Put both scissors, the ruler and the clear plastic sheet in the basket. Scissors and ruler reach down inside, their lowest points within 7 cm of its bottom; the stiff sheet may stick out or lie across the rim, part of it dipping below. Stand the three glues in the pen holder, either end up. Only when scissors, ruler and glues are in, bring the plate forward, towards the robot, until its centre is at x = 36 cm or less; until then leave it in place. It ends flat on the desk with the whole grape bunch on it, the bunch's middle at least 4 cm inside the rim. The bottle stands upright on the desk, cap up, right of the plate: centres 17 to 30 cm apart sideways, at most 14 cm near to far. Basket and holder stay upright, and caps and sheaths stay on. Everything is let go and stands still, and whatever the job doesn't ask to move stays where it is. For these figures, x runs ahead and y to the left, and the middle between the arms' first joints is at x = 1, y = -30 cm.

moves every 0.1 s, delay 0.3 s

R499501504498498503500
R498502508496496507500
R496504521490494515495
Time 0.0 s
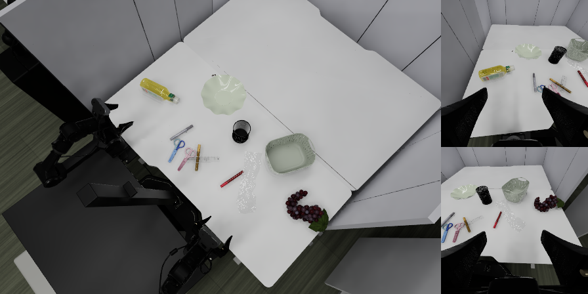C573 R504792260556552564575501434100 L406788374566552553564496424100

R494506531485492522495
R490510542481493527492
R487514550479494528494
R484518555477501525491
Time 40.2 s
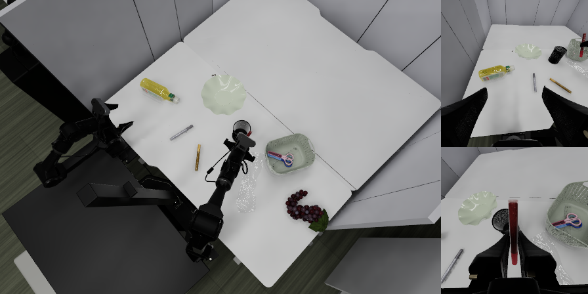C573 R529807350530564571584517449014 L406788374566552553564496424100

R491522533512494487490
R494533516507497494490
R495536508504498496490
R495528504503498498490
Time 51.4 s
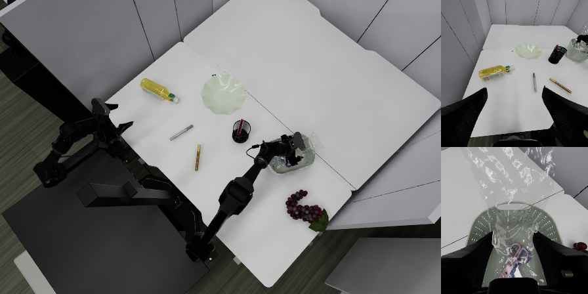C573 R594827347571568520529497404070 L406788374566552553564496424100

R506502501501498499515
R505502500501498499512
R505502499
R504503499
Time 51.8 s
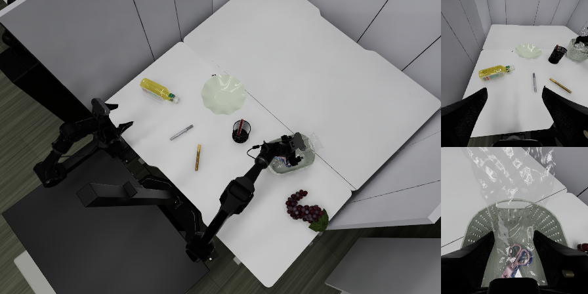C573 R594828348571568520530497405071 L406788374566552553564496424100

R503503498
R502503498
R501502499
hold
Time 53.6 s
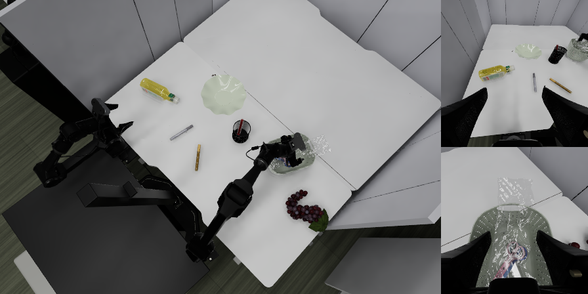C573 R591820345570568522532497405082 L406788374566552553565496424100

R412500490485483513491
R412500490486482513493
R412502493486480513491
R412504495486479513494
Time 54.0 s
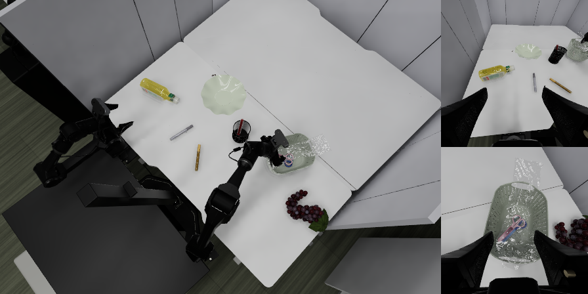C573 R565814341559578520547487413072 L406788374566552553565496424100

R412509499485478514491
R412513501485476514493
R414519507485476514491
R417524512485475514493
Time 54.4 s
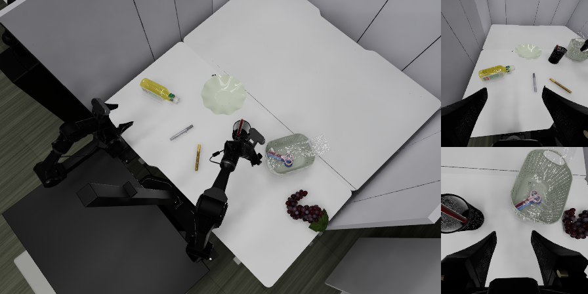C573 R538814339543588520568482429061 L406788374566552553565496424100

R420530517485476514491
R422533520485476514493
R426534521487478514492
R431533520488479513495
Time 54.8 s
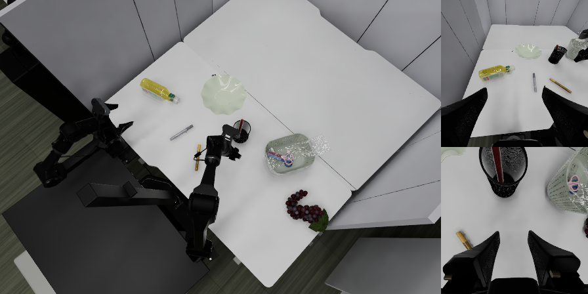C573 R515819341528595515585483450051 L406788374566552553565496424100

R442527516491482512494
R451522512492485510500
R464514508495490508500
R474509505496494506500
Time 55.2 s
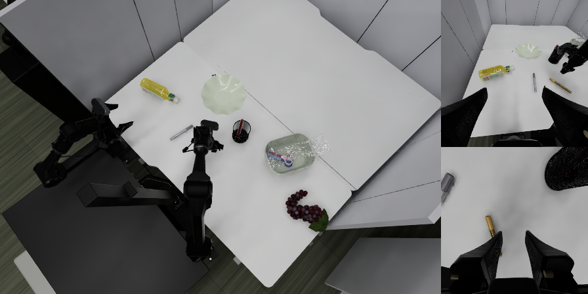C573 R490832349510599505597492479040 L406788374566552553565496424100

R483503501498497504500
R489499499498498503500
R491498498
R492498498
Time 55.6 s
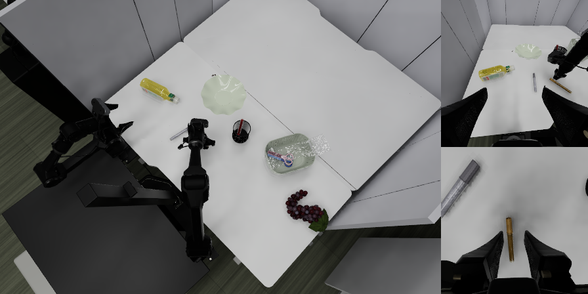C573 R481838352502600501600498490037 L406788374566552553565496424100

R492498498
R492498498
R493498498
R496499499
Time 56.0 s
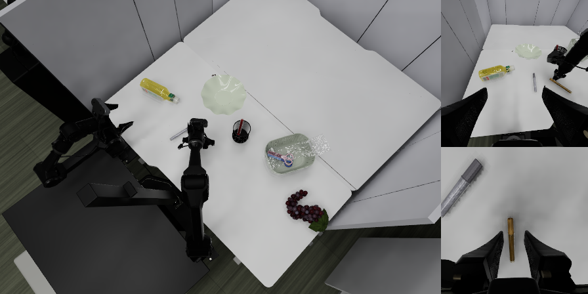C573 R481838352502600500600498492037 L406788374566552553565496424100

hold
hold
hold
hold
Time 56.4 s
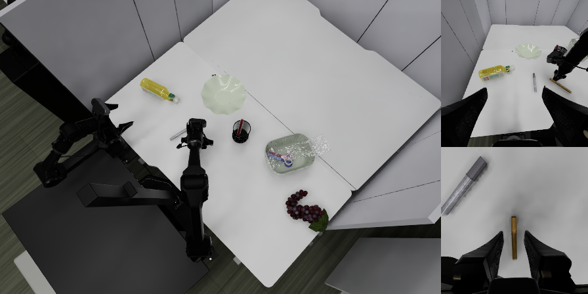C573 R479837351500600499600499492037 L406788374566552553565496424100

R499507502501500500500
R499513504502501500500
R499522504
R499529504501501500500
R499526502
R499520501
R499511501500500500500
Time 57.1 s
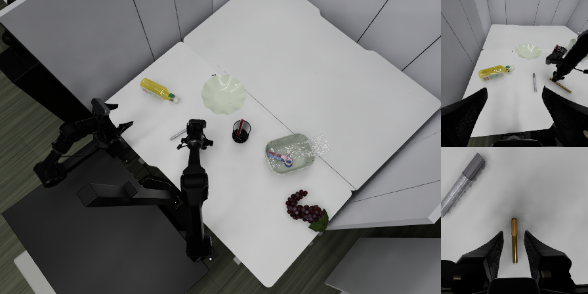C573 R479841351500600499600500492037 L406788374566552553565496424100

R500506502
R500503502501501500469
R500501503502501500469
R500501503501501499483
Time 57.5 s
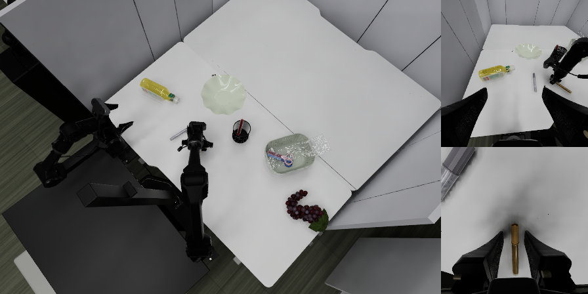C573 R478847351500600497600499492037 L406788374566552553565496424100

R500501503501501500494
R500501502501500500494
R500501502501500500494
R500493502
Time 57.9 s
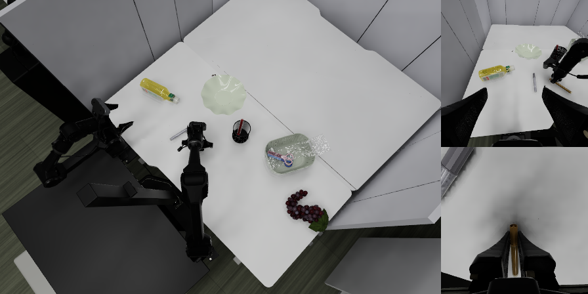C573 R478847351500600497600499492013 L406788374566552553565496424100

R500486502502500500490
R500474501503500500490
R500462501504500500490
R500464500503500500490
R500472497
R500484496
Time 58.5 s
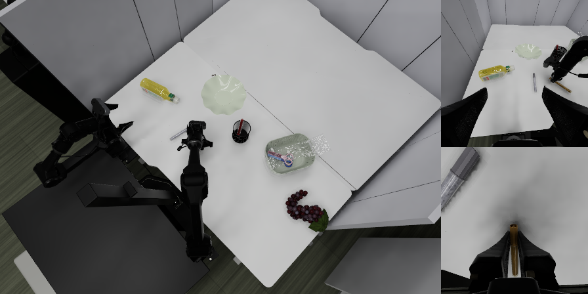C573 R478844353500600500600500492013 L406788374566552553565496424100

R500490496
R500492497
R500492497
R500493497
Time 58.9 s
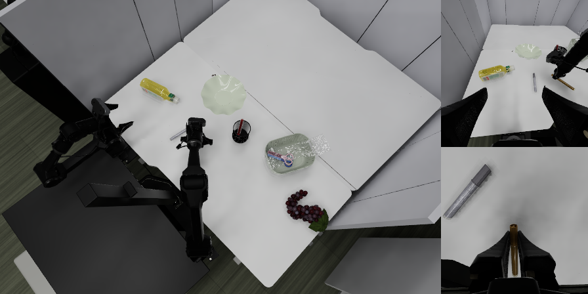C573 R478837353500600503600500492013 L406788374566552553565496424100

R500493497
R500494498
R500496499
hold
hold
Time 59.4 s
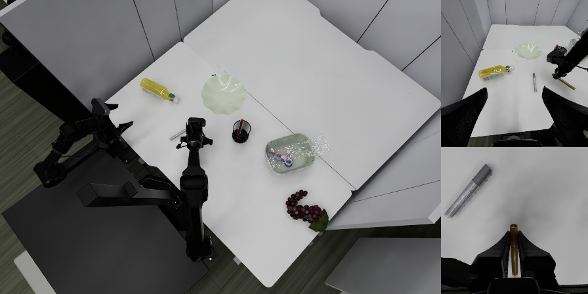C573 R478836353500600502600500492013 L406788374566552553565496424100

hold
hold
R505495501504501500490
R511490502508502500490
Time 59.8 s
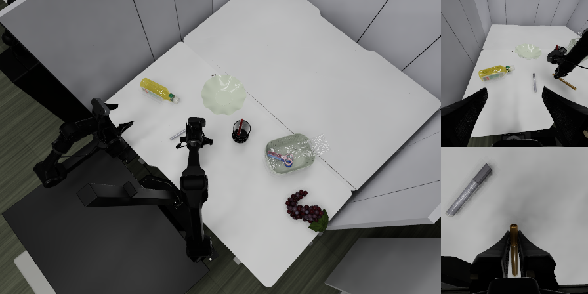C573 R478836352500600502600500492013 L406788374566552553565496424100

R524477506518504499490
R536467511527506498490
R549457516535508497490
R556451519540508495490
R558448521542508493490 L504502501497502503500
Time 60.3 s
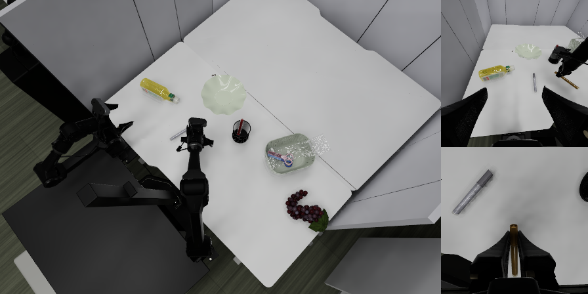C573 R480830352500599512599501490013 L406788374566552553565496424100

R558447522542507491490 L508504502495503506500
R558446522541507489490 L518510504488506513493
R558444521541506487490 L527513505483509519493
R559443521541506486490 L537516506481510523489
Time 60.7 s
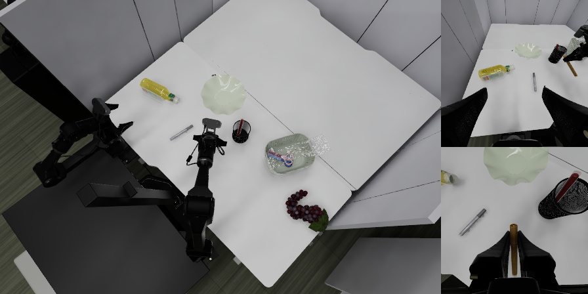C573 R497815358506585552598504481013 L406789374566555552564496423100

R559442521541507485490 L543519507480509525492
R556456520536506485490 L548525506482508526487
R553470518532506485490 L552530503483508526490
R536505512520505490490 L557537500485506525485
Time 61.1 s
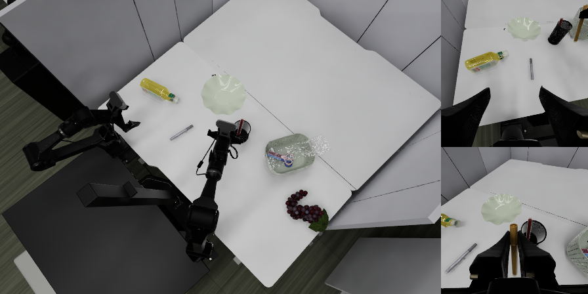C573 R513801365518558580597504475013 L413794375556575535558494419089

R520532506510502494490 L559541500487504524489
R508547501503501497490 L562547502490501520484
R505551499 L563552504492499518488
R505547498 L561552506495497513484
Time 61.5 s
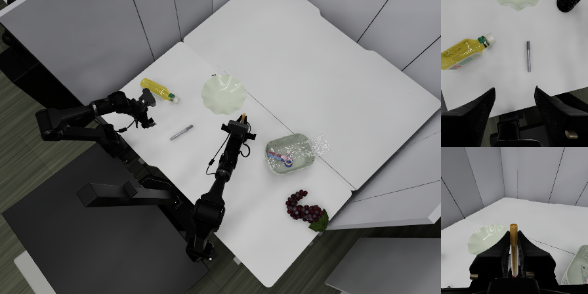C573 R529792373530521593595500469013 L430807377525596510552495415069

R505544498502501498490 L559551506497496509489
R505532498502501498490 L550543505498496505489
R505521498502501498490 L542536505499497503493
R505511498 L530524503500498501495
